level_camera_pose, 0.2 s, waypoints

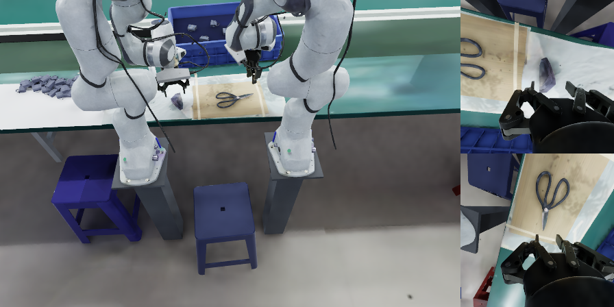R 87 831 1037, 2 100 -2, -41 3 91, 48. L -265 887 999, 0 100 -2, -97 0 -25, 80. Camera 934, -1 80 59, 100 1 0
R522708509502600498459503591048 L434722500500600498403500475080

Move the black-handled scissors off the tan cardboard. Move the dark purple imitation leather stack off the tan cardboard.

R513710506500600500466500594047 L434722501500600500403499475079
